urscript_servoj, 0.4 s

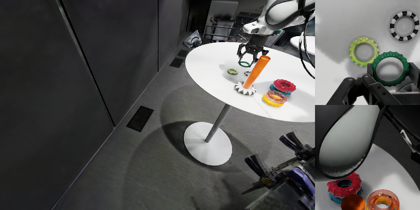R joints -38 51 25 -85 -28 130 -110, 681 -232 83, 1 -4 -100, -95 -31 0, 60. Camera 282 521 452, 62 -29 -73, -42 -91 0
servoj([-0.6666, 0.8873, 0.4382, -1.4783, -0.4860, 2.2763, -1.9264])
rq_move(83)

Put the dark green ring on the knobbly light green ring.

servoj([-0.5886, 1.0681, 0.4308, -1.1940, -0.4560, 2.1630, -1.9612])
rq_move(199)
